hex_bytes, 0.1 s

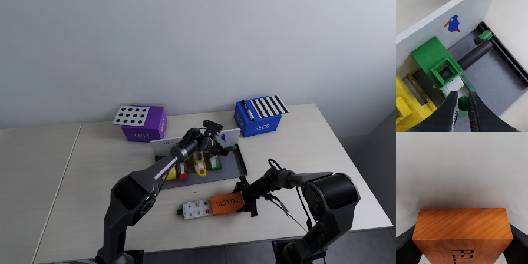R 142 857 293, -50 86 -7, 15 0 -99, 72. L 48 719 474, 32 86 40, 85 -8 -52, 12. Camera 874, -2 79 62, 100 3 0

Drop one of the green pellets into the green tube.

7F97FF8047FF81080191F80B7D184880E820840EBB
